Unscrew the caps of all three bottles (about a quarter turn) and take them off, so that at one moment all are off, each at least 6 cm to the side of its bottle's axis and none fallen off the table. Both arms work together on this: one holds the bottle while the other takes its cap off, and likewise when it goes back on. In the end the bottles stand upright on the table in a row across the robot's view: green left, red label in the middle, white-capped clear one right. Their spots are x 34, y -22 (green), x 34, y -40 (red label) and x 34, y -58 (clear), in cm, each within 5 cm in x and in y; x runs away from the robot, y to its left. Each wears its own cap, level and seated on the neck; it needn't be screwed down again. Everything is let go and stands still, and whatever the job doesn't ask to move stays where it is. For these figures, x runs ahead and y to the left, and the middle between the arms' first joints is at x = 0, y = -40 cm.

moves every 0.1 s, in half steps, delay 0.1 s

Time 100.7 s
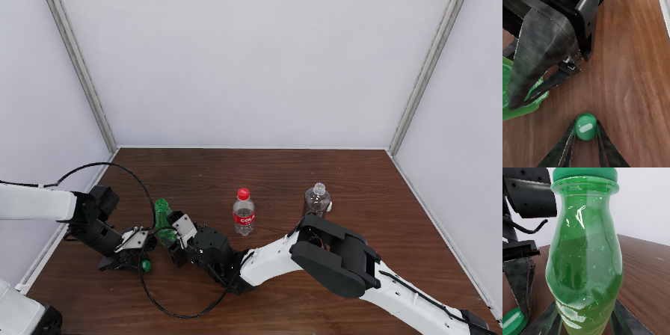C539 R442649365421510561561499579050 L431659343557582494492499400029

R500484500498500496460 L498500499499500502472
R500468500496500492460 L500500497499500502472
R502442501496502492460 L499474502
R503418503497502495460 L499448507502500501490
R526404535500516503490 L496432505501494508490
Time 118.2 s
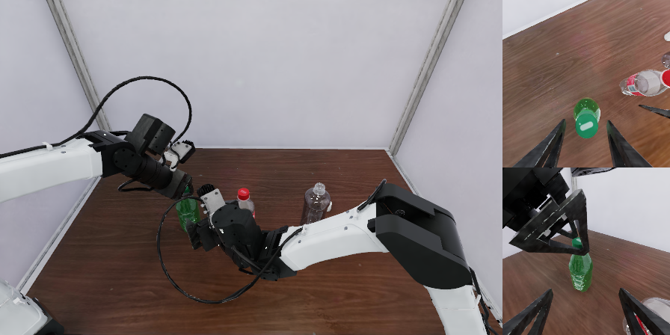C539 R471622363442527577580499560088 L455621377528583548586499450058

R603432542469496472500 L499420476505500497500
R612442572469494472500 L511424471511502493500
R610462594472490477500 L551458464516504490508
R606478601474486481500 L588484463520504488508
R597506596477480481495 L623512464526502485509
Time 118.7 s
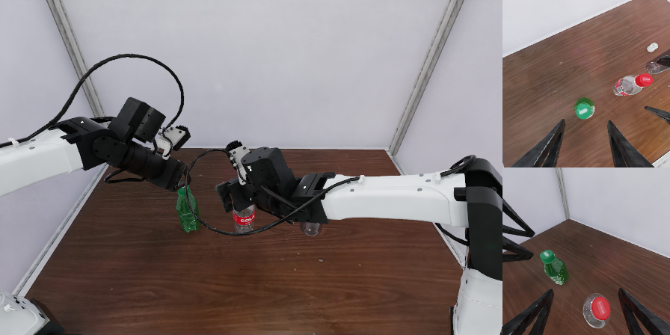C539 R492612379448547572581498559087 L459608372534577554584500446065

R587520593480474483495 L636532470528496482500
R581528591483470486495 L637536473532488477507
R574538593485468487500 L637536476535484474505
R574558590486466486500 L634540471537480474508
R575574585484466484500 L630540465540478471505
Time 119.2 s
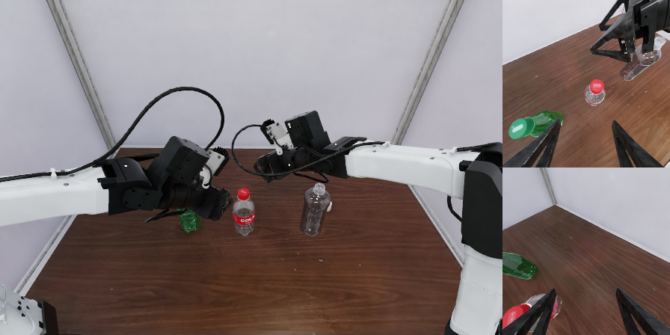C539 R513617402448559562576499565081 L486616361543564564582502443074

R586580572484464484500 L625542471541482469507
R592574561486462486500 L618544481540488468505
R606570536487458487495 L609544500537494468507
R615566512487456487495 L607544509535502467500
R618562473487452484495 L608544517534510468506
